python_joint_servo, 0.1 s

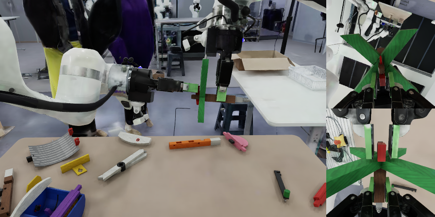R joints 44 16 -30 -72 20 69 -63, 489 -156 320, -36 11 -93, 92 -10 -37, 21. L joints -11 10 -16 -108 -93 109 -81, 505 -86 337, -13 -99 -9, 93 -9 -37, 23. Camera -90 -28 567, 90 3 -44, 3 -100 -2
right.servo_j([0.772, 0.286, -0.520, -1.256, 0.341, 1.200, -1.102])
right.gripper.move(0.021)
left.servo_j([-0.200, 0.176, -0.271, -1.889, -1.623, 1.911, -1.421])
left.gripper.move(0.023)

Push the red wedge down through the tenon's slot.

right.gripper.move(0.000)
left.servo_j([-0.182, 0.168, -0.261, -1.897, -1.627, 1.877, -1.417])
left.gripper.move(0.022)
